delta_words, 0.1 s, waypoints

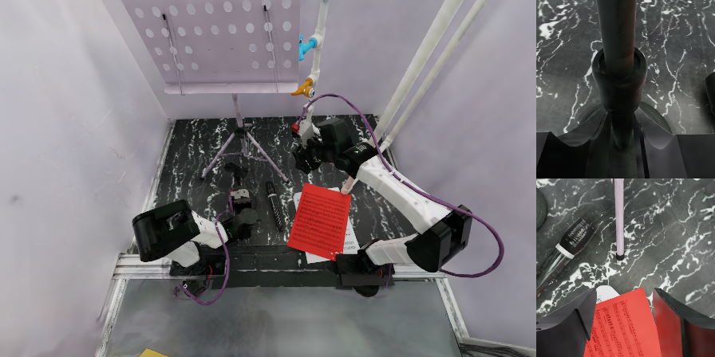R 103 622 441, -59 63 51, 61 -8 79, 50. L -124 776 378, -12 15 98, 99 2 12, 16. Camera 853, -2 86 51, 100 2 0

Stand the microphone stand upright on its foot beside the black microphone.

R right 0 tipaway 0 open 1 L left 5 up 6 away 1 tipaway 1 ccw 3 close 16
